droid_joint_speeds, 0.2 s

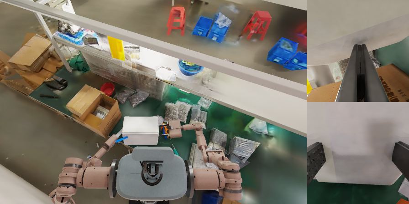R joints -69 82 87 -49 82 90 -108, 440 -73 129, -4 96 -28, 100 3 -4, 82. L joints 94 64 -47 -93 -61 -11 148, 428 249 126, 82 -55 -18, 0 31 -95, 0. Camera -127 14 1442, 55 -2 -84, 1 -100 3

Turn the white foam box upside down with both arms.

[0.00, 0.03, 0.10, 0.03, 0.11, 0.26, 0.95, 0.01, 0.14, 0.01, -0.28, -0.30, -0.11, 0.32, 0.17, 1.00]
